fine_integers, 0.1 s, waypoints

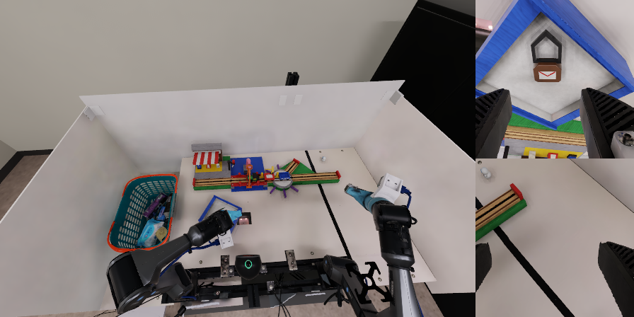R 197 -413 254, 54 -45 -71, -64 -77 0, 89. L 216 139 100, 38 9 -92, -21 98 0, 55. Camera -68 77 866, 62 -3 -79, -7 -100 -1
19670,-41327,25426,25273,-9127,10379,8896,21551,13931,9956,-2939,27318,652,5491

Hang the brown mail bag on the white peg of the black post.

19686,-41337,25416,25219,-9257,10369,8995,22999,14015,6987,-2873,27325,695,5562
